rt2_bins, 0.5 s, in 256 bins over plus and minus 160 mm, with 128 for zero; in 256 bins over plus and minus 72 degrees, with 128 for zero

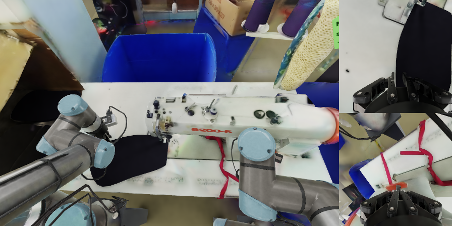R 292 -295 122, 23 -43 -87, 43 85 -31, 0. L 324 359 33, 0 0 -100, -91 -42 0, 30. Camera 80 -5 749, 50 11 -86, 11 -99 -6

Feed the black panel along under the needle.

0 128 128 127 128 128 128 255 129 130 118 128 128 129 168
